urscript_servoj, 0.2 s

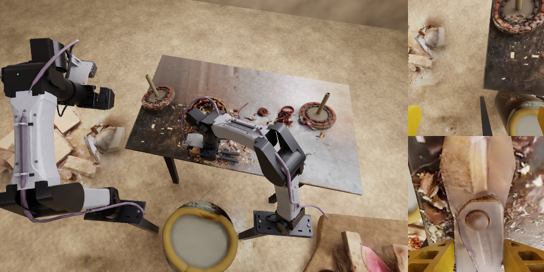R joints 49 118 84 -56 1 -35, 253 -23 21, 1 0 -100, 100 -10 1, 37. L joints 12 77 97 -83 6 12, 278 350 298, 46 0 -89, -2 -100 0, 94. Camera -108 -10 855, 46 2 -89, 7 -100 2
servoj([0.8501, 2.0561, 1.4690, -0.9799, 0.0178, -0.6190]) # right
rq_move(153) # right
servoj([0.2117, 1.3505, 1.7011, -1.4535, 0.1104, 0.2075]) # left
rq_move(0) # left

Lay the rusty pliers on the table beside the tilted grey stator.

servoj([0.8531, 2.0842, 1.4600, -0.9649, 0.0139, -0.6176]) # right
rq_move(253) # right
